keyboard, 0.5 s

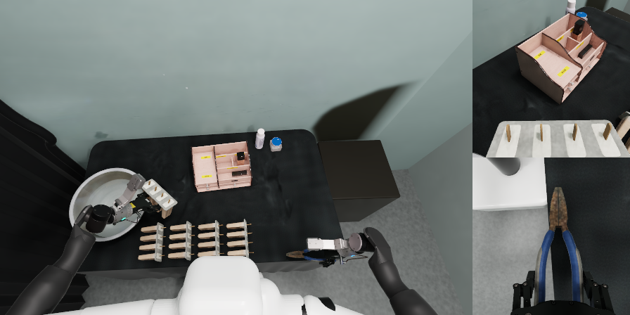R 347 1113 146, -28 96 0, 3 1 100, 65. L -337 1018 345, 45 73 51, 75 0 -66, 62. Camera 1227, 0 88 47, 100 0 0

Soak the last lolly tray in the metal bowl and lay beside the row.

R> x11 L> d56 s14 k2 e5 j3 x41
